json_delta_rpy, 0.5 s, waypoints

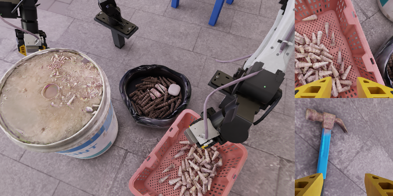R 356 -453 187, 50 9 -86, 80 -43 42, 47. L 287 278 238, 45 -29 -85, -39 -91 11, 28. Camera 512 262 845, -36 -28 -89, -59 81 -1

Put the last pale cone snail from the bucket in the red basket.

{"done": true}
